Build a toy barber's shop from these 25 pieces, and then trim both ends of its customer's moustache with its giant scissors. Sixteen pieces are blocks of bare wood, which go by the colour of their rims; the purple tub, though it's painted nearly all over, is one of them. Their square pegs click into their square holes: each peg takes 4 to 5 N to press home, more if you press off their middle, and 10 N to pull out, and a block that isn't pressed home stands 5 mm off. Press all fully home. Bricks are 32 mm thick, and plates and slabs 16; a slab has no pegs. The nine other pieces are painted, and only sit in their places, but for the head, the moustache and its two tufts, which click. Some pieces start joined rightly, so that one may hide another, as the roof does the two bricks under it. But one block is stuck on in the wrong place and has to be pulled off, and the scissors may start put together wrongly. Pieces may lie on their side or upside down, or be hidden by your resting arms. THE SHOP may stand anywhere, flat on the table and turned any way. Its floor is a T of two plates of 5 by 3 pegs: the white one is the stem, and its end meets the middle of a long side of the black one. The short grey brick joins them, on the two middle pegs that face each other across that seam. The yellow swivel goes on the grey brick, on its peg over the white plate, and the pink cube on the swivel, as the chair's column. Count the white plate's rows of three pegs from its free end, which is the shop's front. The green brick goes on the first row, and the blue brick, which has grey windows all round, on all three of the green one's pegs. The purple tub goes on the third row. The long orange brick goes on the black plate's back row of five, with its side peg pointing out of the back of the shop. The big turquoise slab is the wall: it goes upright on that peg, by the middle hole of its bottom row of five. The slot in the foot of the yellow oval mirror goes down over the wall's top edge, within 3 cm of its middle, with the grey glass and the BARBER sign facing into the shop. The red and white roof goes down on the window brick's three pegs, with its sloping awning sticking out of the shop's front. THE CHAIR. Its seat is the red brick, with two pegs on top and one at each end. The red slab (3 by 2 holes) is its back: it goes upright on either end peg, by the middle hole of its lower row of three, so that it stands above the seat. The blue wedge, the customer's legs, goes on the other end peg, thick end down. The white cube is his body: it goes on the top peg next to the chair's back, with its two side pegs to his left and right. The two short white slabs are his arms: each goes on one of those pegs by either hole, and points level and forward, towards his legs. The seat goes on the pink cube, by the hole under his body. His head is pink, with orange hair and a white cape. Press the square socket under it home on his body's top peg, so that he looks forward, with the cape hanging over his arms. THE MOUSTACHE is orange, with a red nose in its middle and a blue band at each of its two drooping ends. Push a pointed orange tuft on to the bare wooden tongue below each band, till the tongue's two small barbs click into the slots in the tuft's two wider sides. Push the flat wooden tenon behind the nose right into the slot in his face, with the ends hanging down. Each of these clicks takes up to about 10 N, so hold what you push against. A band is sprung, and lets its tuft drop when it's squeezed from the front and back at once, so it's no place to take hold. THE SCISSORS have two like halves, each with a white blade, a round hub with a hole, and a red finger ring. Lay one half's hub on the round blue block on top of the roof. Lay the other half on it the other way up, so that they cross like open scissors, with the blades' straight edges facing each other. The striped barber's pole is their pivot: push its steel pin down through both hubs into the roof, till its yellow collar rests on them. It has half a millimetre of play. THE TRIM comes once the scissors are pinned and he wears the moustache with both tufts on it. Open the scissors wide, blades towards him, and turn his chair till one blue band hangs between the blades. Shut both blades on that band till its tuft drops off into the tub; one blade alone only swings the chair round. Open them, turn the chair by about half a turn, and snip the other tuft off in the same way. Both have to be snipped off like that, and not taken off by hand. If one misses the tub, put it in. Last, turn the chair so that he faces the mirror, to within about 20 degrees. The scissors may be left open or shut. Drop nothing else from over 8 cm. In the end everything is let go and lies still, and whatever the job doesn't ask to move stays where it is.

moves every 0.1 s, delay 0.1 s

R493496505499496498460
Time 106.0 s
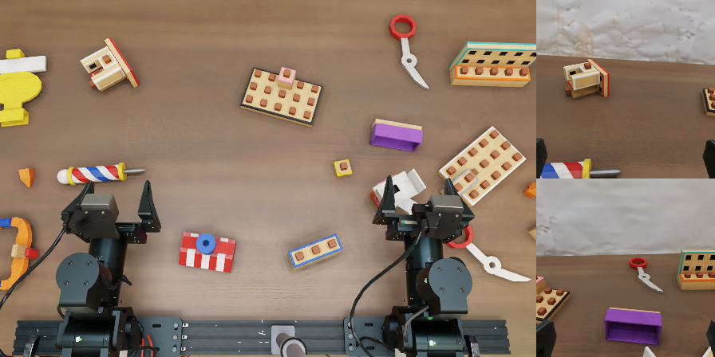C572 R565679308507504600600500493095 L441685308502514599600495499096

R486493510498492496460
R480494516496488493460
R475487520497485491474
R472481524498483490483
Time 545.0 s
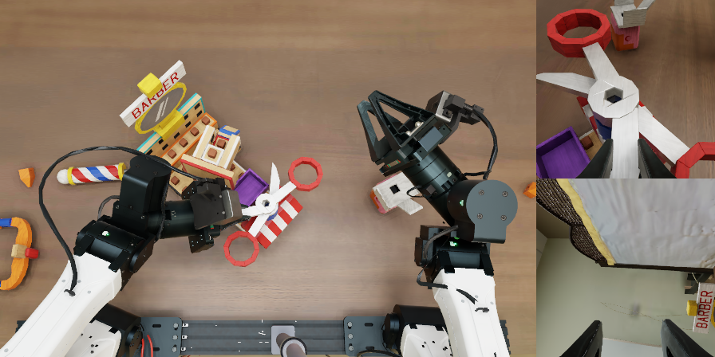C572 R535636322436481574483598511038 L494686295585549519522500402016

R500502500494498506500
R499502499494498506500
R499502499494498506500
R500502500494498506500
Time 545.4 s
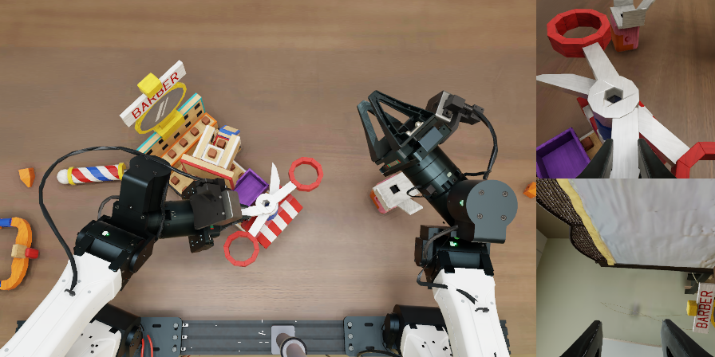C572 R535636322436481574483598511038 L494686295585548519521501402016

R500502500494498506500
R500502499494498506500
R500502499494498506500
R499502500494498506500
R499502500494498506500
R500502500494498506500
R500502500494498506500 L500500500500500500518
R500502500494498506500 L500499501500500500518
R499502499494498506500 L500499501500500500516
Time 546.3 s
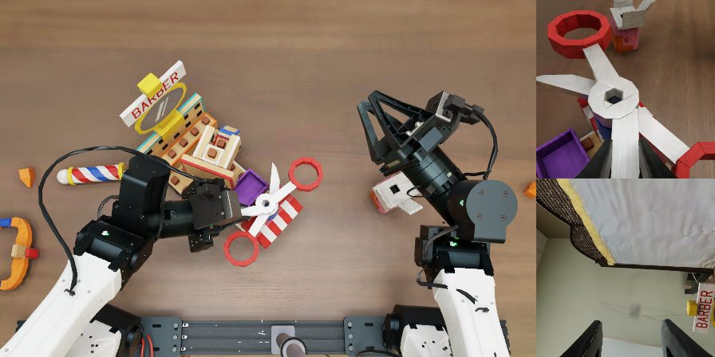C572 R535636322436481574483598511038 L494686295586548519521501402017

R499502499494498506500
R500502500494498506500
R500502500494498506500 L499502500
R500502500494498506500 L497498499
R500502500494498506500 L494494498
R499502499494498506500 L491493497
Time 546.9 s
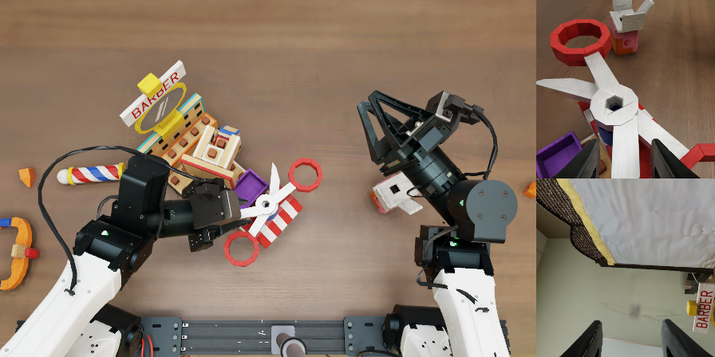C572 R535636322436481574483598511038 L494686295586547519520501402033

R499502499494498506500 L490491497
R500502500494498505500 L489492496
R500501500495498505500 L488493494
R499501499495498505500 L487493494
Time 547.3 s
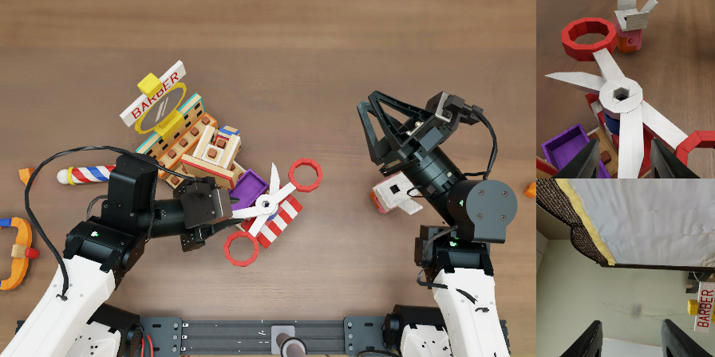C572 R535636322436481574482598510038 L491684295586547520522502402033

R499501499495498505500 L488493493
R500501500495498505500 L492494493
R499501499495498504500 L493495492
R499501499495499504500 L494494493
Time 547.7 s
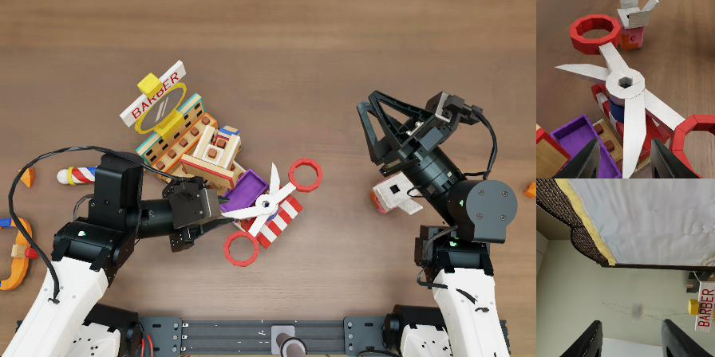C572 R535636322436481574482598510038 L487683295586547521522502403033

R500501500496499504500 L493493494
R500501500496499504500 L493492494
R500501500496499504500 L492492493
R500501500496499504500 L494494493
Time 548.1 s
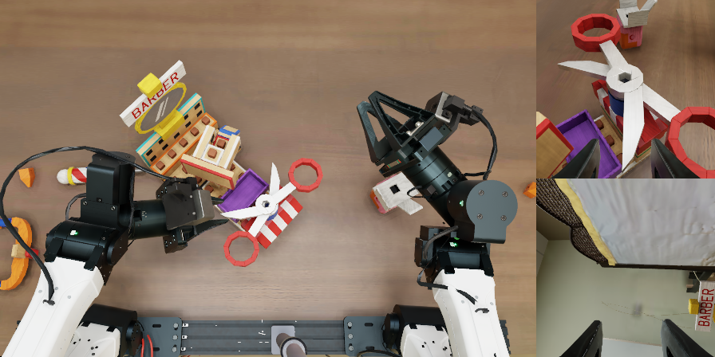C572 R535636322436481574482598510038 L484681294586548520522502402033

R500501500496499504500 L497495494
R500501500496499504500 L500497494
R500501500496499504500 L501496495
R500501500496499504500 L501496496
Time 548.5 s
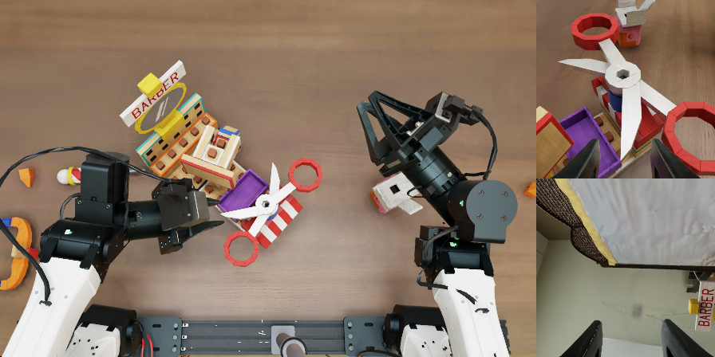C572 R535636322436481574482598509038 L483681294586548520521502402033

R500501500496499504500 L500496497
R500501500497499503500 L500496497
R500501500498499502500 L501496497
L501496497
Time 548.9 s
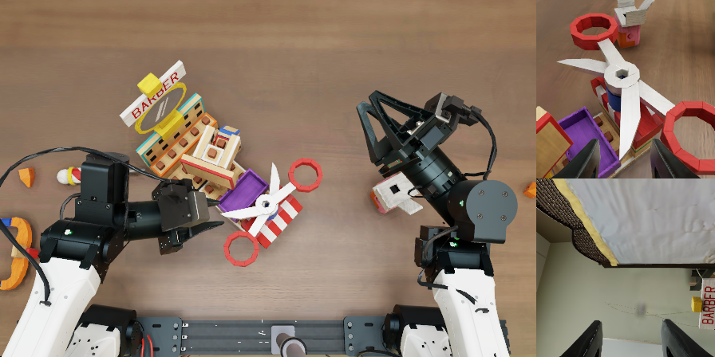C572 R535636322436481574479598507038 L483681293586548520521502402033

L500497497
L500496497
L500496497
L501496497
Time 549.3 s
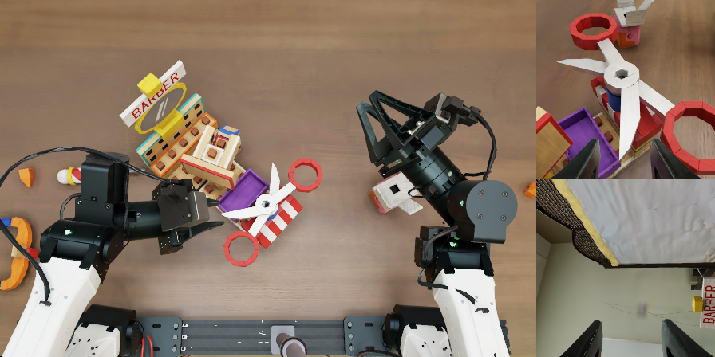C572 R535636322436481574478597506038 L483681293586548519521502402033

L501496498
L500496498
L494495497498501500509
L488494496497501500509
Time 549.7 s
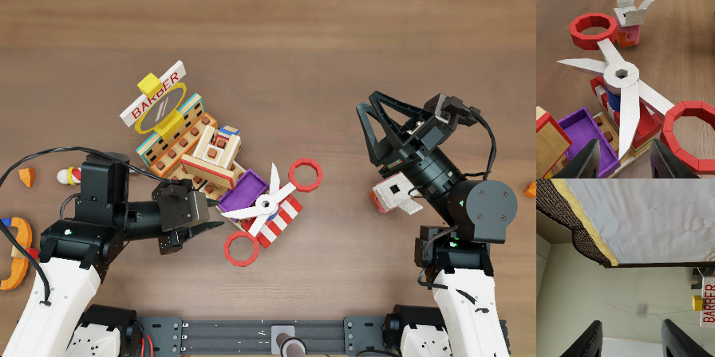C572 R535636322436481574478597506038 L483681293586548520521502402035

L479495496496500501505
L474498493496500502500
L468505493495500506500
L465511492495500509500
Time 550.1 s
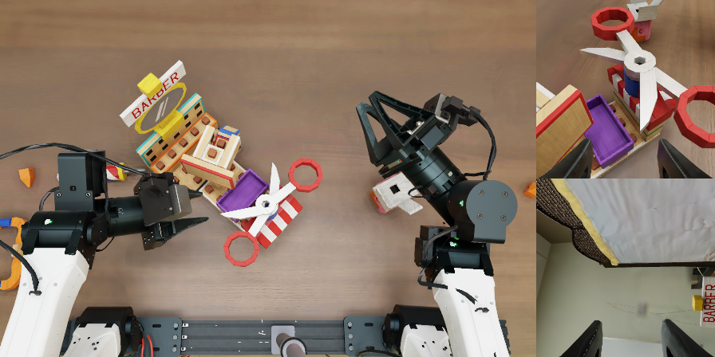C572 R535636322435481574478597506038 L475680296584549524525503403041

L471512491495502508500
L469514490495502509500
L466514490495502509500
L466513491495501509500
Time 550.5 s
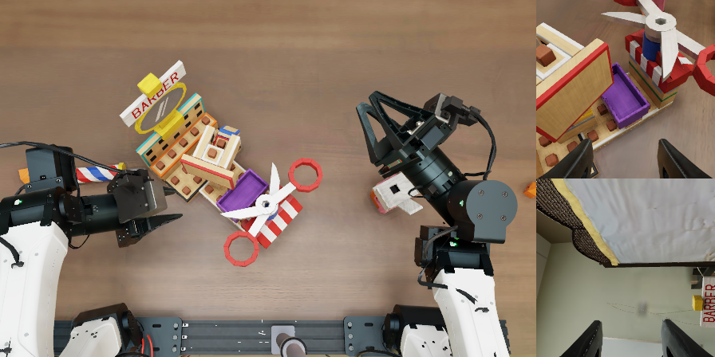C572 R535636322435481574478597506038 L464683298579555526529504404041

L466513492494502509500
L466513492494503509500
L465513494493503509500
L466515497491505509500
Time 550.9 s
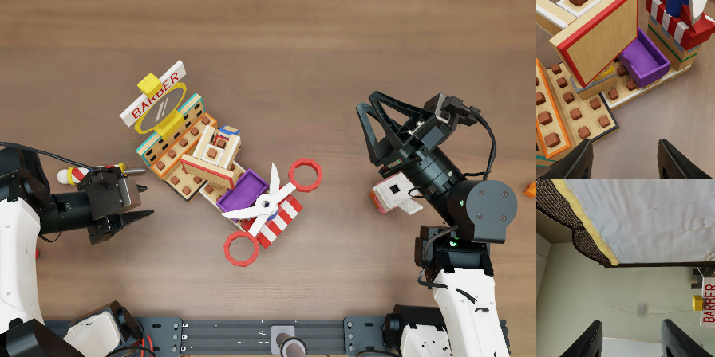C572 R535636322435481574478597506038 L453686300574561529531507405041

L468516501489507509500
L469516504488507508500
L472518508485508508500
L476518510483509508500
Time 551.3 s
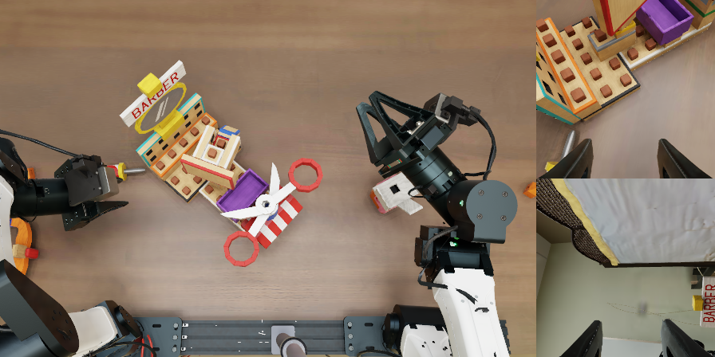C572 R535636322435481574478597506038 L439691306568570524528506404041

L480518511482509507500
L481519511482509507500
L483519510481510507500
L483518509481509507500
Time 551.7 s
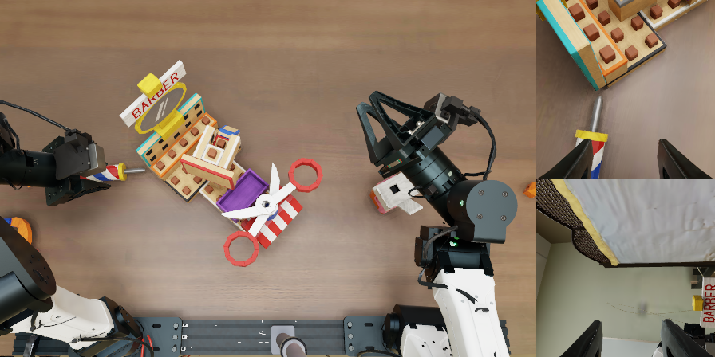C572 R535636322435481574478597506038 L429697316562577514522500402041

L484517508481509507500
L486516504481508506500
L489514501481508505500
L493512496482507504500
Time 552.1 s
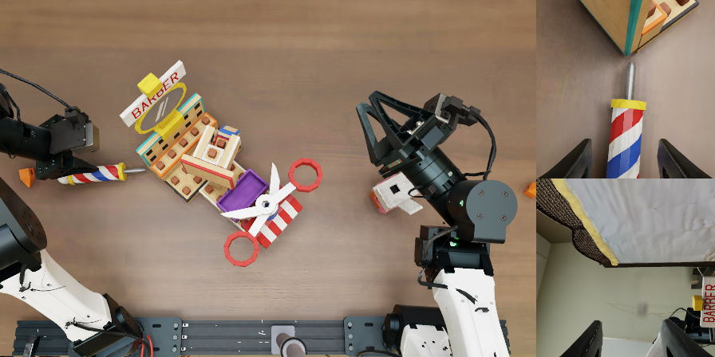C572 R535636322435481574478597506038 L422703324556583505516495401041

L496510492482506503500
L499507489483505502500
L501506488484505501500
L504504486485504500500
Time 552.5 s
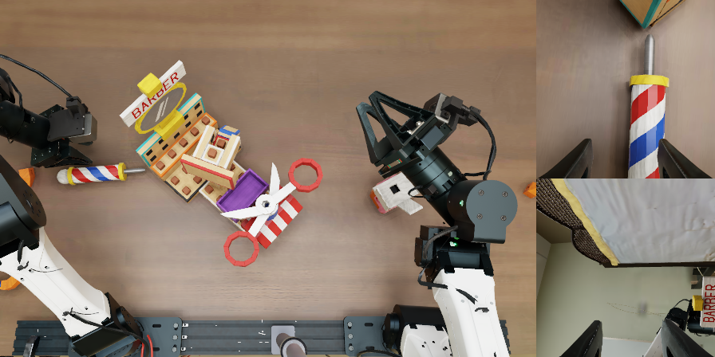C572 R535636322435481574478597506038 L417707330550586496512489401041

L508505483486503499500
L511506482487503499500
L512507482488502498500
L513509482488502498500
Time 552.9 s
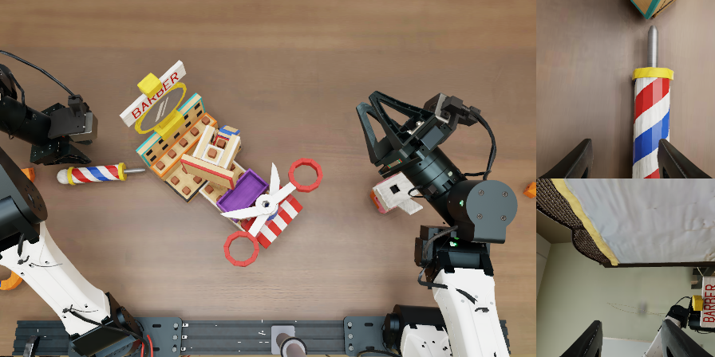C572 R535636322435481574478597506038 L416708330549587494511487401041

L512510481488502498500
L511509482489501498500
L510507483489501498500
L509505484489501498500
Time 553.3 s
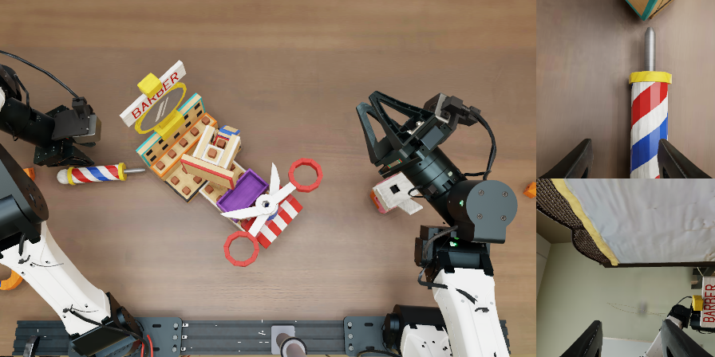C572 R535636322435481574478597506038 L417709330549587492510486402041

L509504485489501498500
L509504484489501498500
L508504485489501498500
L508503485489501498500
L509503485489501499500
L508503485490501499500
L508502485490501499500
